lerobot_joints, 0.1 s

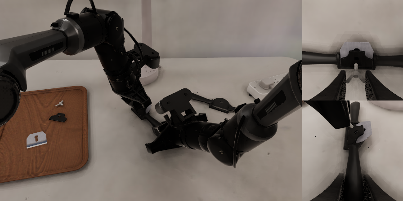R joints 18 124 -54 -18 -36 9, 437 -49 11, 68 50 -54, 59 -81 0, 22. L joints -29 143 -127 -3 63 25, 494 18 46, 21 -22 -95, -79 -62 -3, 21. Camera -5 -20 468, 77 -1 -64, -1 -100 0
{"right_j1.pos": 17.9, "right_j2.pos": 124.2, "right_j3.pos": -54.4, "right_j4.pos": -18.3, "right_j5.pos": -35.7, "right_j6.pos": 9.3, "right_grip.pos": 22, "left_j1.pos": -28.8, "left_j2.pos": 143.5, "left_j3.pos": -127.0, "left_j4.pos": -3.1, "left_j5.pos": 63.4, "left_j6.pos": 24.9, "left_grip.pos": 21}

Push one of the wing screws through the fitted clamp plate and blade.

{"right_j1.pos": 17.9, "right_j2.pos": 124.2, "right_j3.pos": -54.4, "right_j4.pos": -18.3, "right_j5.pos": -35.7, "right_j6.pos": 9.3, "right_grip.pos": 17, "left_j1.pos": -29.2, "left_j2.pos": 143.5, "left_j3.pos": -127.5, "left_j4.pos": -3.2, "left_j5.pos": 63.6, "left_j6.pos": 24.7, "left_grip.pos": 14}
